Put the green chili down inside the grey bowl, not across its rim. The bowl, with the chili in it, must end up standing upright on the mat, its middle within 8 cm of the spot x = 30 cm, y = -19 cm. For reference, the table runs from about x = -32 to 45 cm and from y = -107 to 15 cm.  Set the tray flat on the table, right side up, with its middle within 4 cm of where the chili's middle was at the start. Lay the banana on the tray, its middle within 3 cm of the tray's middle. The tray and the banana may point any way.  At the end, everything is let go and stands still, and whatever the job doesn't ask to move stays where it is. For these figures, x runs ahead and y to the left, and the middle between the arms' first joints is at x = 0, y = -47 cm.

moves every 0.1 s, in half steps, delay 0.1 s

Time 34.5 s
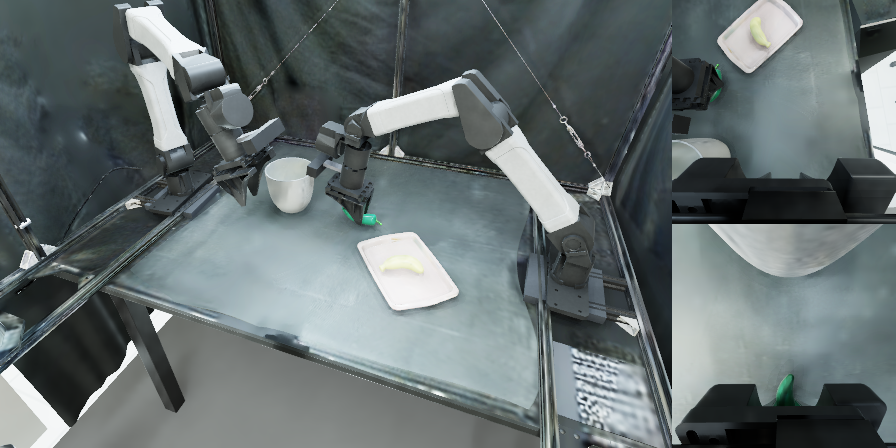C537 R510646451481598510543499591020 L452618425540590485455505411038

R419356538522504543490
R417362537523504547490
R410360541524506551490
R397352548526506556490
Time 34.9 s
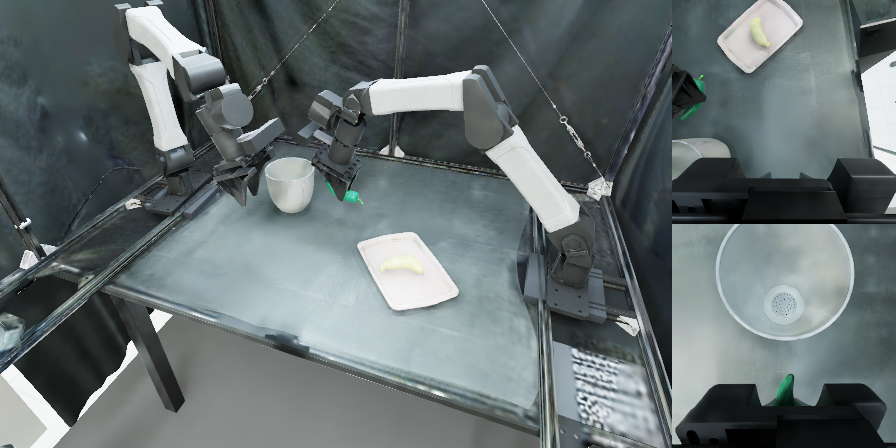C537 R499633457465592519544499590020 L452618425540590485455505411038

R420374536523504547490
R415378536522504549490
R418396533520504544490
R406386540522504549490
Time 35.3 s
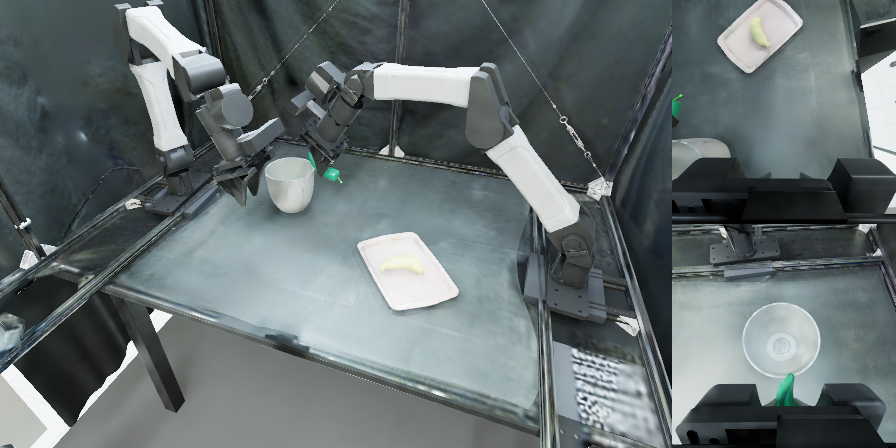C537 R488619463448580528545498589020 L452618425540590485455505411038

R399402542522504549490
R415444532517504539490
R433482521511502526490
R453502510505502516490
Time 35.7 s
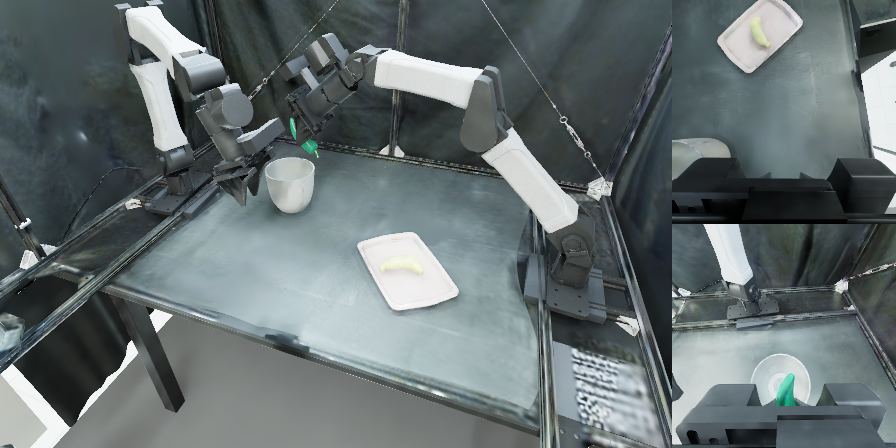C537 R476605469432564537547499588020 L452618425540590485455505411038

R458502508506502514490
R460494506507502517490
R460492506509502519490
R465502506507502517490
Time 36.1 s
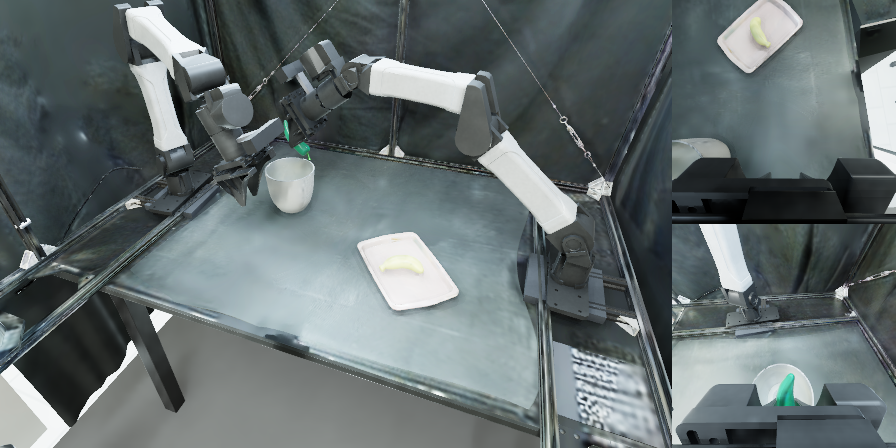C537 R471607472428558539547499588020 L452618425540590485455505411038

R472506502505502512490
R472492502506502514490
R470486503507502517490
R474496502506502514490
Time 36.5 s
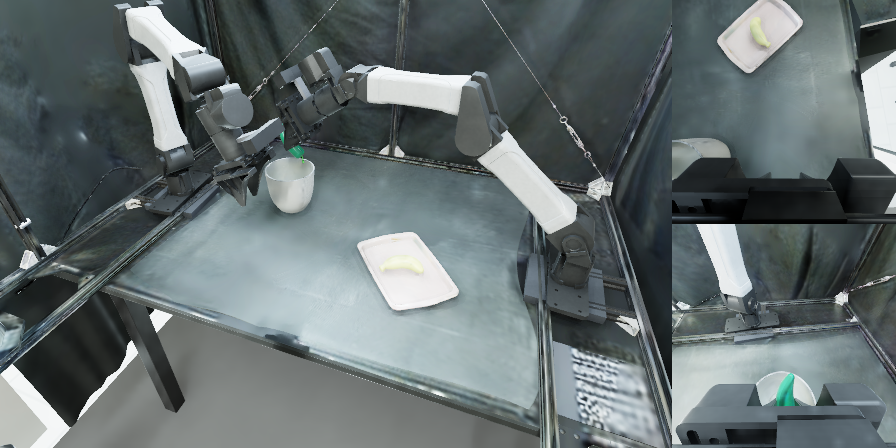C537 R468610473426554540547499588020 L452618425540590485455505411038

R482496498503502509490
R487488496502500507490
R487484494502500507490
R489488495
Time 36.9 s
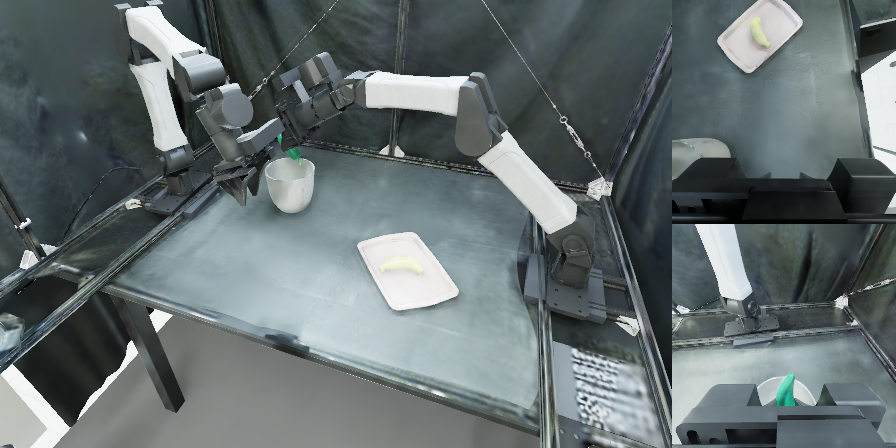C537 R467611474425553541548499588020 L452618425540590485455505411038

R490488493
R490488493
R492490493
R495492494
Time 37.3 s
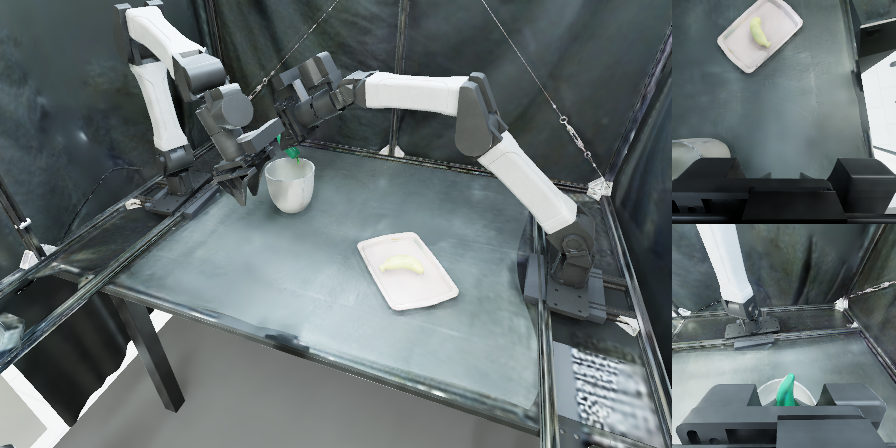C537 R466610473424551541547500588020 L452618425540590485455505411038

R499496497
R502496501
R503496503
R504498501
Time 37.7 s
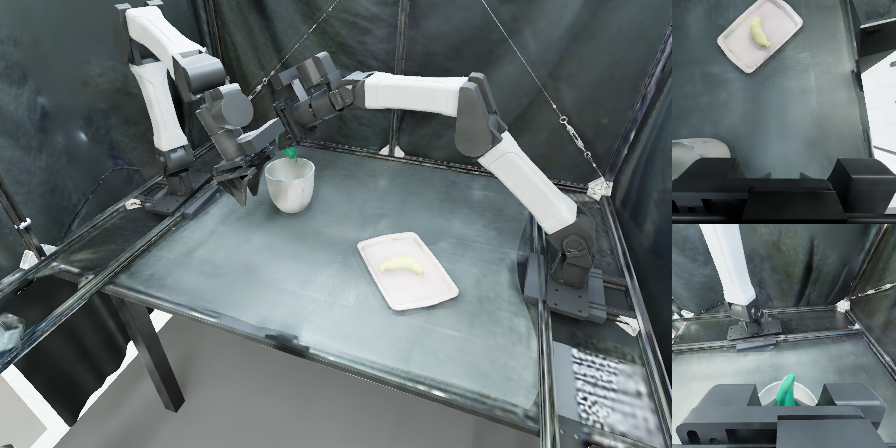C537 R465610473424550541547500588020 L452618425540591485455505411038

R504498501
R504498501
R504498501
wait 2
R502496501
R502496501
R502496501
R502496501
R502494501
R502494501
R502494501
R502494501
R502494501
R500494500
R500492500
